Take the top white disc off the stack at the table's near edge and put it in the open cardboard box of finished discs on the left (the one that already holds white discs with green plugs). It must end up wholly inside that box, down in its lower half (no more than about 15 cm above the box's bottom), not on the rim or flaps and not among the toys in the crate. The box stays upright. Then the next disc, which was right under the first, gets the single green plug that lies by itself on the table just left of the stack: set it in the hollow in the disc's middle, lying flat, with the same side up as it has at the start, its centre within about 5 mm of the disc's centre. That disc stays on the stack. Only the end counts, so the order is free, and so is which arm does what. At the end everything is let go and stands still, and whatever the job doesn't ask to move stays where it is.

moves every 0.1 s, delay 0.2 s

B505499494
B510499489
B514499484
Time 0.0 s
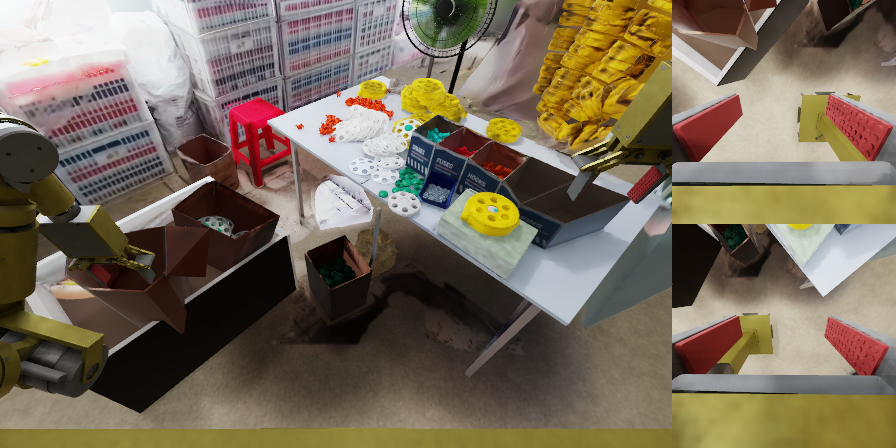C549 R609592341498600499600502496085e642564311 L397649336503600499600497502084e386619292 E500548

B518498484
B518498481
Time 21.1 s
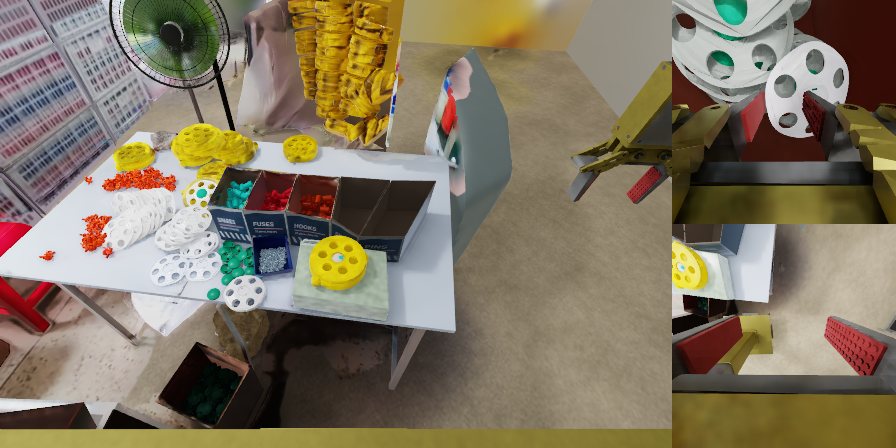C549 R606590341498600499600502495085e638562311 L301782270464593509498490599041e373637242 E500548

L505487499
L505490498
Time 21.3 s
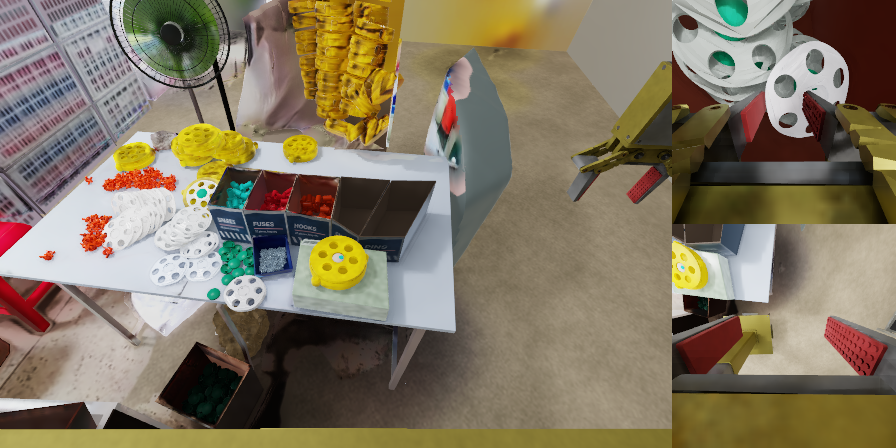C549 R606590341498600499600502495085e638562311 L301781270464593509498490599041e375638239 E500548

L503494498
L502497499
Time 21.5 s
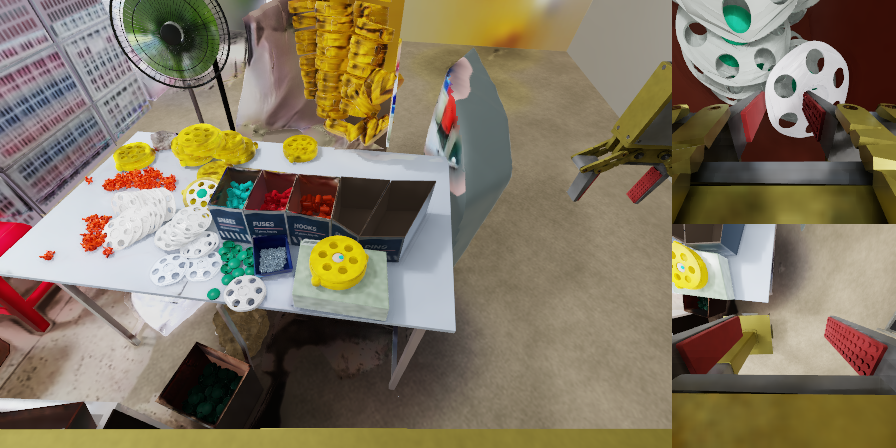C549 R606590341498600499600502495085e638562311 L302778270464593509498489599041e377639234 E500548

hold
hold
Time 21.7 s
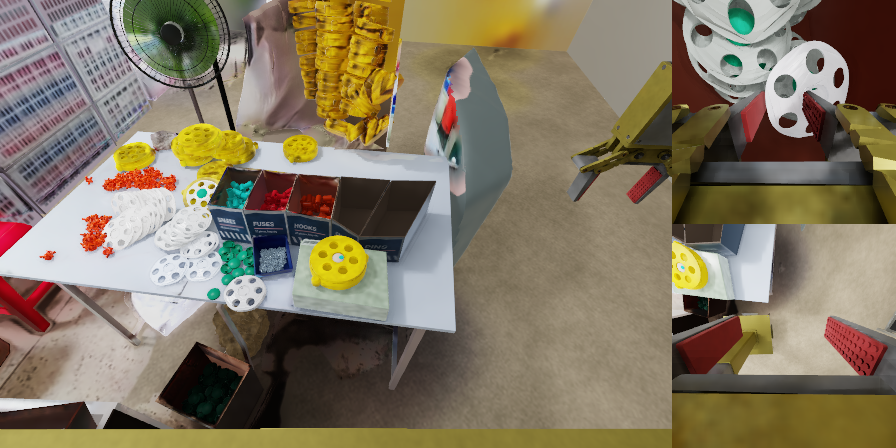C549 R606590341498600499600502495085e638562311 L303777270464593509498489599041e378639232 E500548

hold
hold
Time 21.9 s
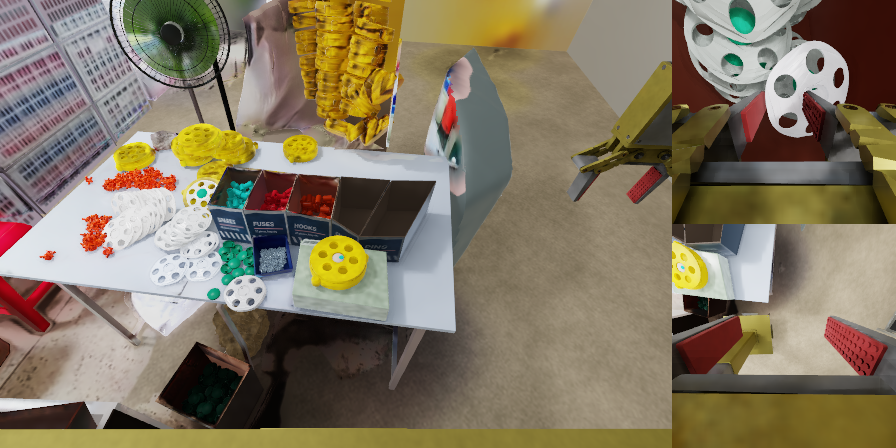C549 R606590341498600499600502495085e638562311 L303777270464593509498489599041e378639231 E500548

L499503500
L498505500
L497508501
L496510501
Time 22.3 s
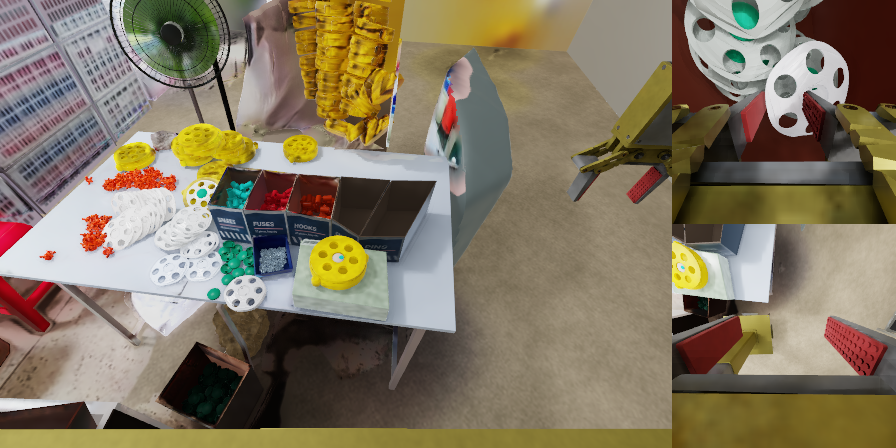C549 R606590341498600499600502495085e638562311 L303778269464593509497489599041e378639233 E500548

L497508501
L498505501
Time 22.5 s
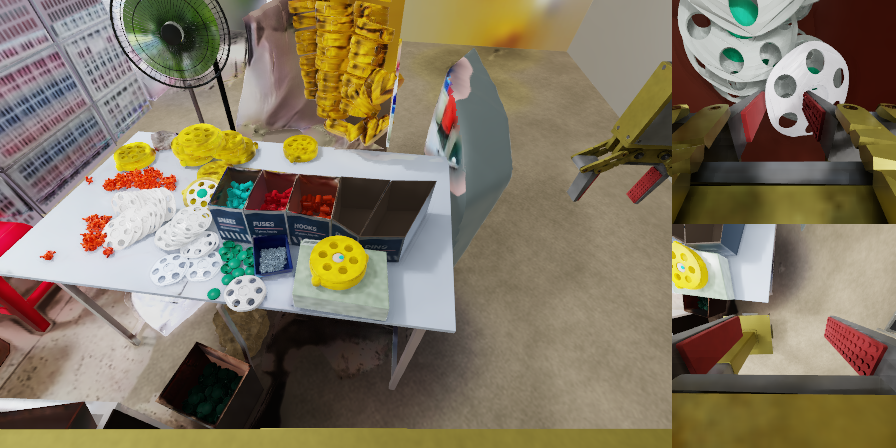C549 R606590341498600499600502495085e638562311 L303780269464593509497489599041e377638236 E500548

L499502501499501500514
L500500501499501500513
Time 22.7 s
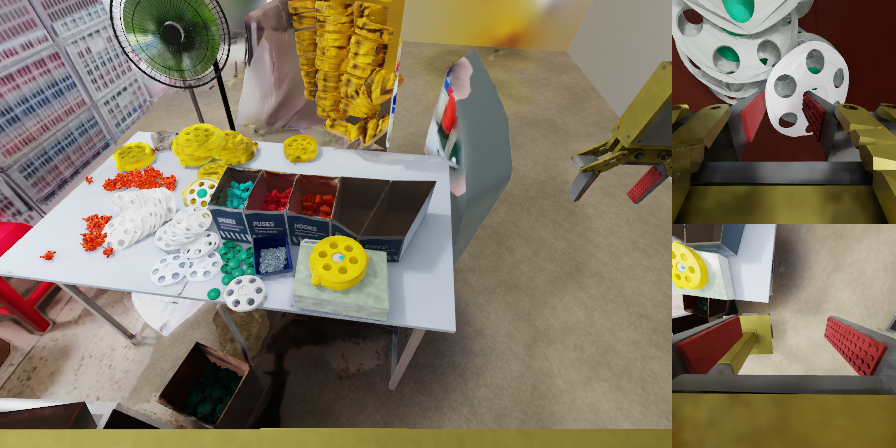C549 R606590341498600499600502495085e638562311 L302782269464593509497489599041e375638240 E500548

L500500500500500500510
hold
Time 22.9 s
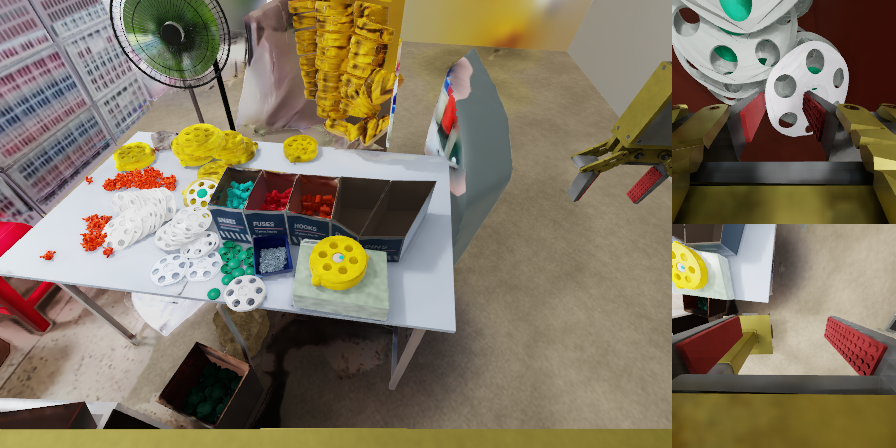C549 R606590341498600499600502495085e638562311 L302782270464593509498490599045e374637241 E500548

hold
hold
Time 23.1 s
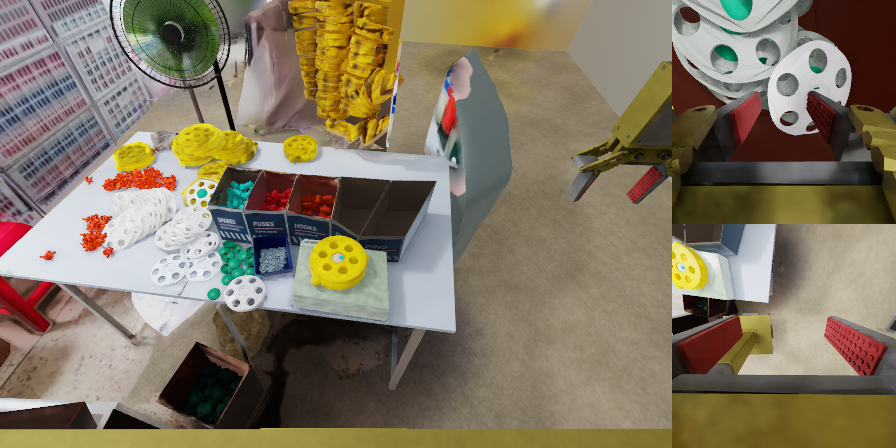C549 R606590341498600499600502495085e638562311 L302782269464593509498490599051e374637241 E500548

hold
hold
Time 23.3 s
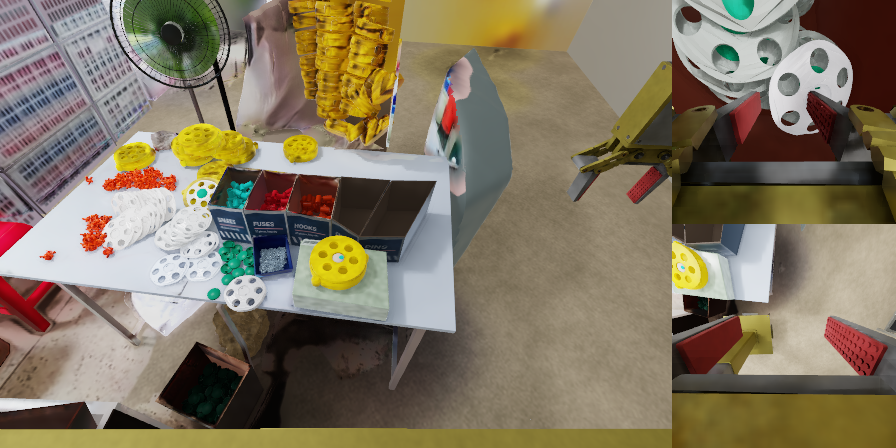C549 R606590341498600499600502495085e638562311 L302782269464593508497490599051e374638241 E500548

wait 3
L503493500
L505487499
L509479496
L509471496500499499500
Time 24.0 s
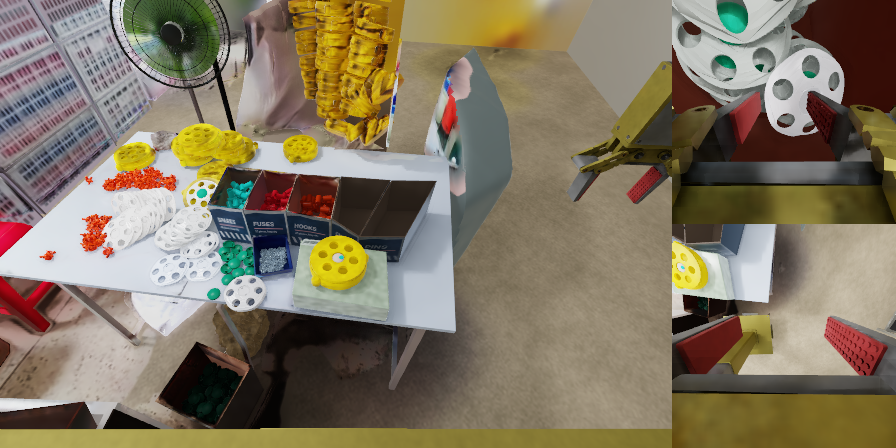C549 R606590341498600499600502495085e639562311 L302780270464593509499490599051e377638238 E500548

L506459495500498497500
L501449496499497495500
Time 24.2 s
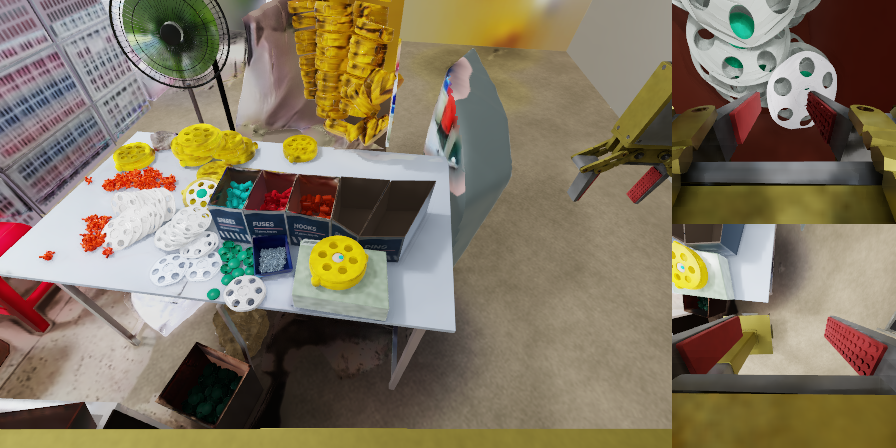C549 R606590341498600499600502495085e639562311 L304774269464593509498490599051e381639230 E500548

L498440495498496494500
L496435496498496494500
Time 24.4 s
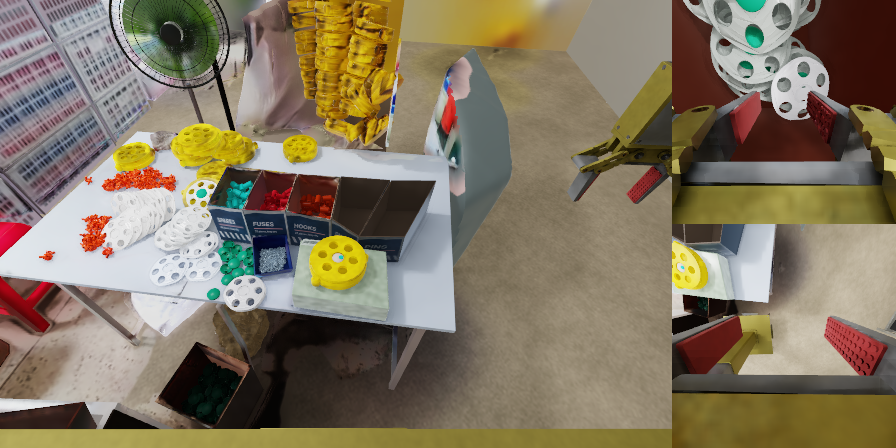C549 R606590341498600499600502495085e638562311 L305765268467594507496491600051e383639222 E500548

L495433497498496494500
L495433497498496495500
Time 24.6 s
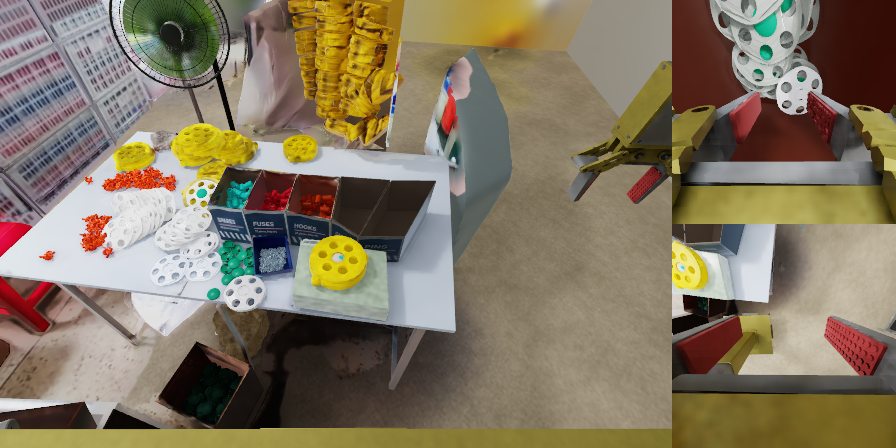C549 R606590341498600499600502495085e638562311 L305752267472596504492493599051e382637216 E500548

L496435499499496495500
L498437501499496494500
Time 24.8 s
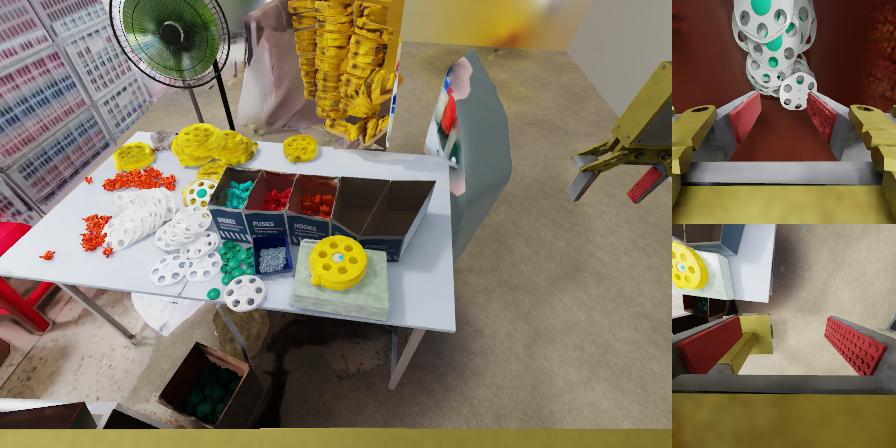C549 R606590341498600499600502495085e639562311 L305738266476597502489496599051e379636213 E500548

L504444511499497495500
L511451521499498496500
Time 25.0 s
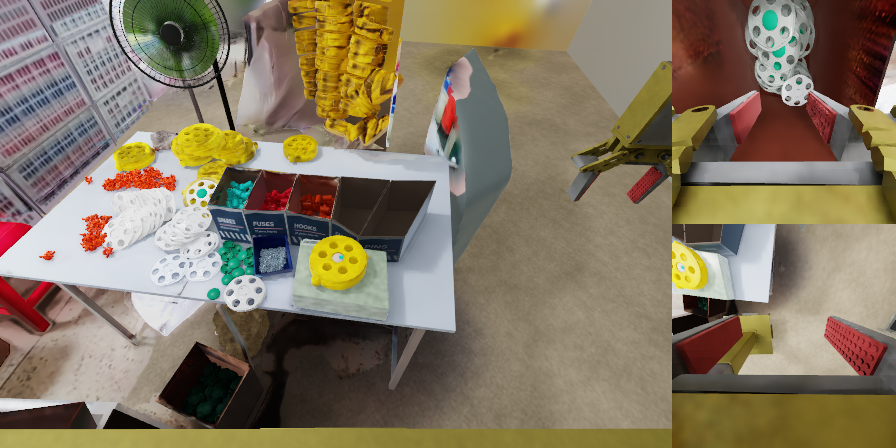C549 R606590341498600499600502495085e638562311 L305725265481598500485498599051e376635213 E500548

L522463535500499496500
L530471546501500497500e501508539
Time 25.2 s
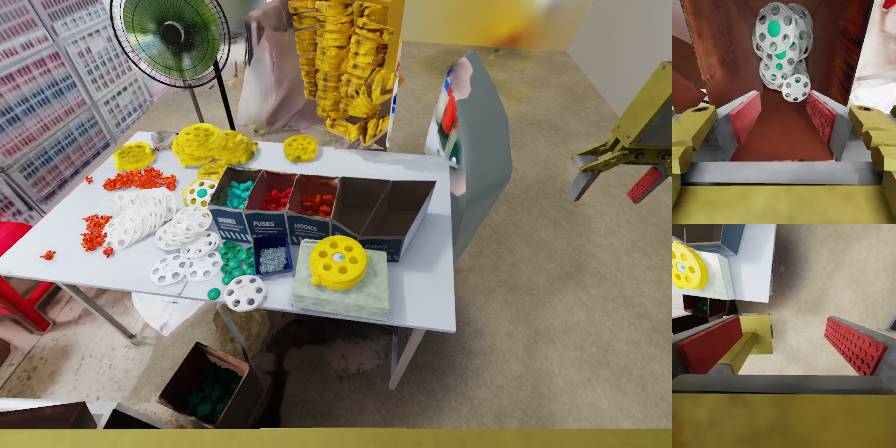C549 R606590341498600499600502495085e638562311 L306714267485599498483500599051e372634215 E500548

L536477554501500497500e507509546
L540481559501500497500
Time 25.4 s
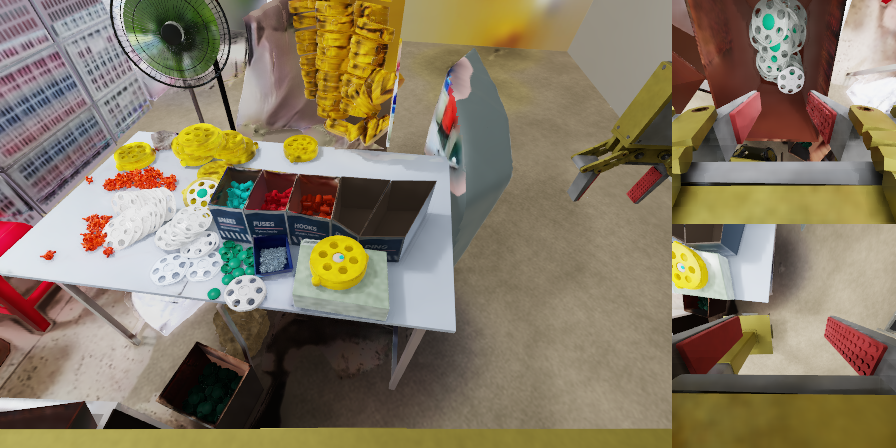C549 R606590341498600499600502495085e638562311 L312706275488599498482500598051e370635222 E500548

L541482559501500497500
L541482558502500497500
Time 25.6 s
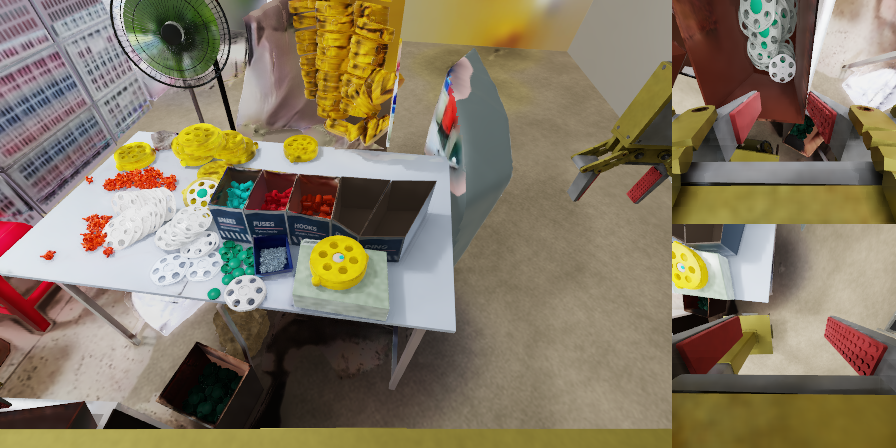C549 R606590341498600499600502495085e639562311 L320702287490599498482500598051e372637231 E500548

L543483557502501497500
L545485555501501497500
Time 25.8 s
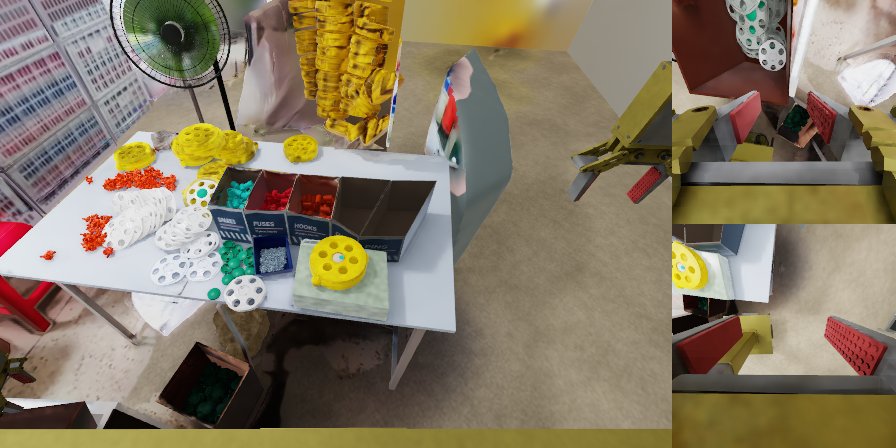C549 R606590341498600499600502495085e638562311 L328698299492600498481500598051e373637241 E500548

L547487552e523496547
L549488550501500498500e527494544
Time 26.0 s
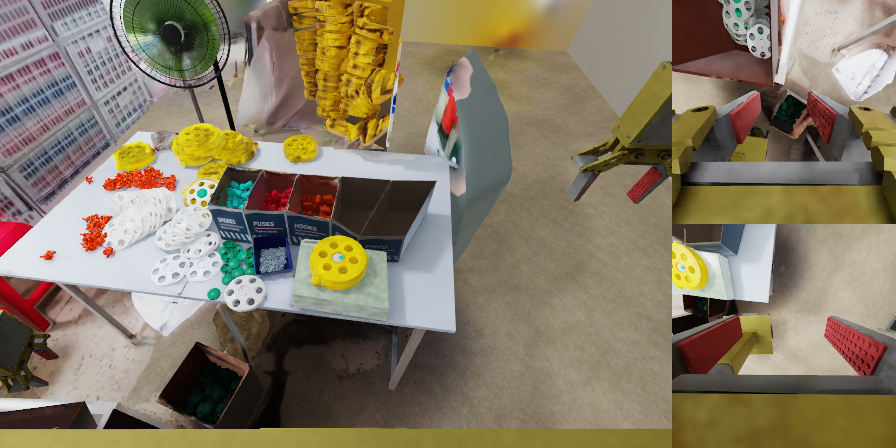C549 R606590341498600499600502495085e638562311 L338695310494600499482500598051e376637250 E500548

L553491548501500497500
L554493546
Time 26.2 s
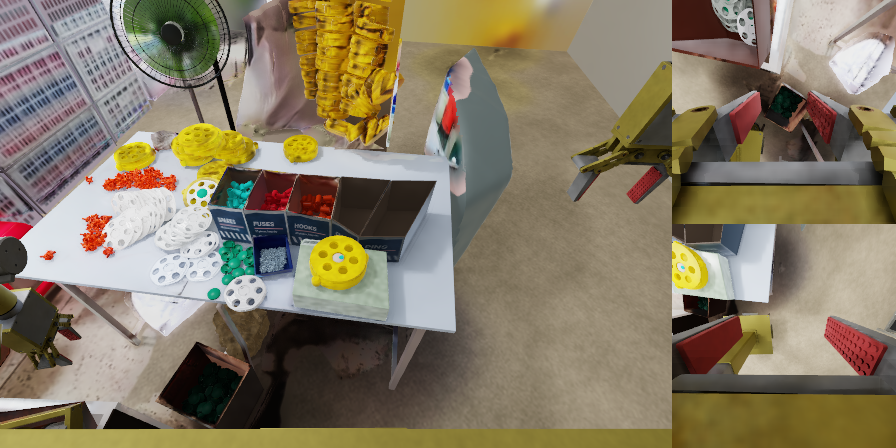C549 R606590341498600499600502495085e639562311 L347692321495600499481500598051e380636259 E500548

L557495543500501498500
L559496540
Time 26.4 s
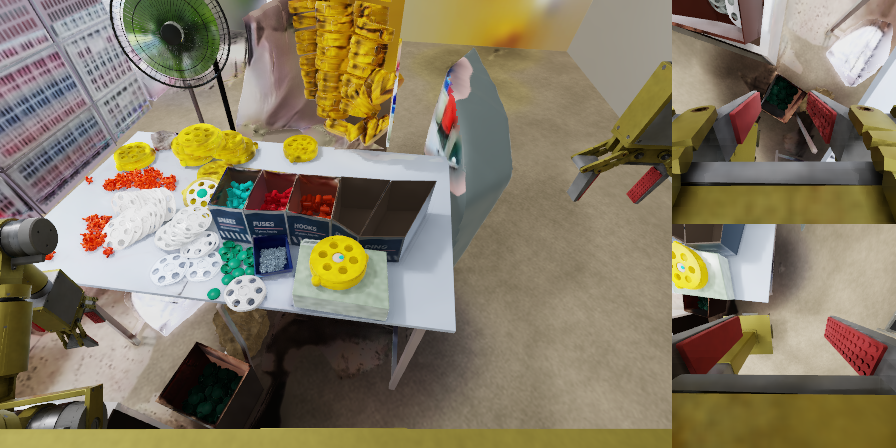C549 R606590341498600499600502495085e638562311 L358691330497600500481500598051e386634267 E500548

L560499538501500498500
L562500537
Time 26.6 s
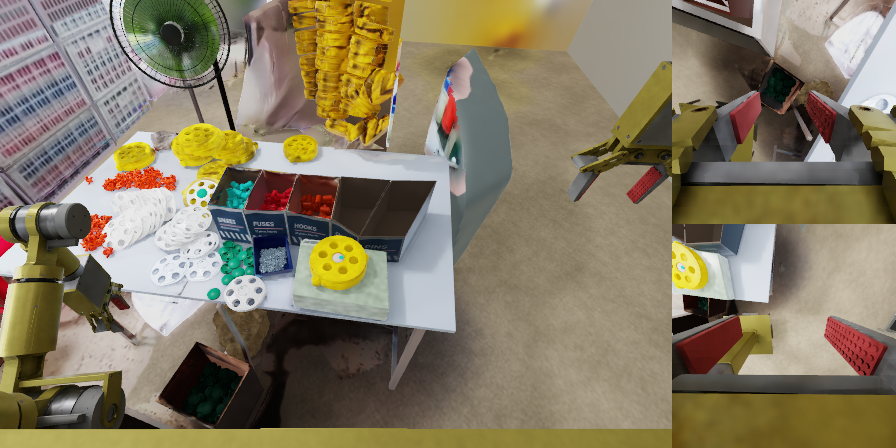C549 R606590341498600499600502495085e639562311 L371690339499600499481501598051e392632274 E500548

L563501535
L563501535
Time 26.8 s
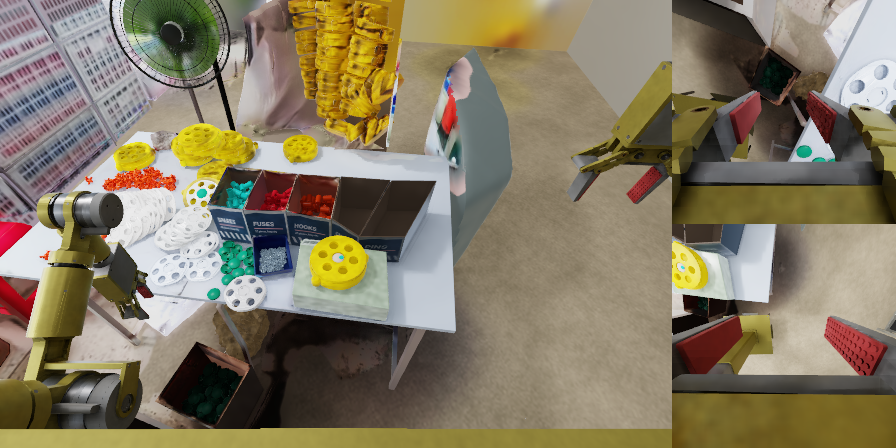C549 R606590341498600499600502495085e638562311 L383690347500600500481500598051e398630279 E500548

L555502530500500499500e512484522
L546504526e504485519
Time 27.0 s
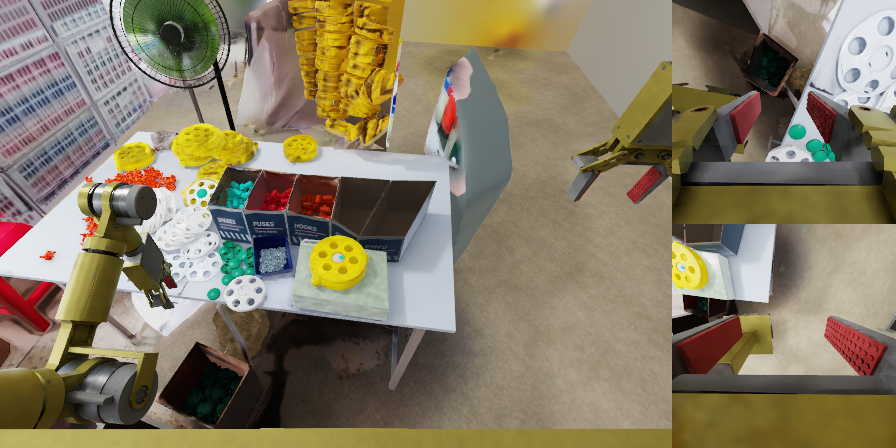C549 R606590341498600499600502495085e639562311 L396691354500600500480500598051e404627284 E500548

L526513516
L513520508
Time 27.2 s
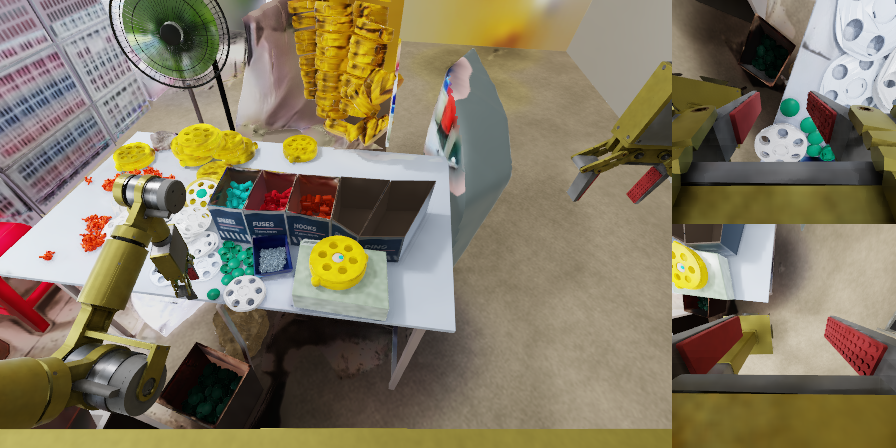C549 R606590341498600499600502495085e639562311 L407692360500600500480500598051e407624288 E500548

L505519502
L501514500e487502499
